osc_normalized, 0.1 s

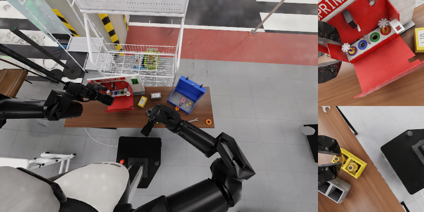R 332 -240 109, -1 0 -100, 54 84 -1, 16. L 480 112 238, 31 12 -94, -89 39 -25, 35. Camera 240 -253 854, 26 0 -97, 2 -100 0

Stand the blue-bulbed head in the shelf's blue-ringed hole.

[0.002, -0.001, 0.075, 0.000, 0.000, 0.000, 1.00, -0.027, 0.004, 0.010, -0.106, 0.015, -0.023, 0.04]
